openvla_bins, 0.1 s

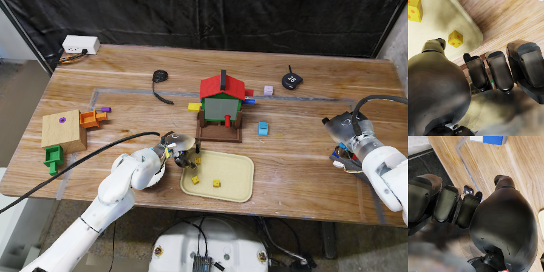R 360 11 765, 23 25 94, 11 95 -28, 36, tips 3 -135 244, 3 -180 244, 13 -139 144, 30 -147 140, 45 -146 122. L -28 75 955, 34 50 80, 4 -86 51, 38, tips -42 135 240, -42 181 239, -17 145 149, 0 151 138, 18 158 128. Camera 900, 0 -52 -86

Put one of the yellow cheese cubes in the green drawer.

128 128 128 128 128 128 97 128 128 128 128 128 128 128 128 128 128 128 128 128 128 128 128 130 131 128 128 128 108 128 128 128 128 128 128 128 128 128 128 128 128 128 128 128
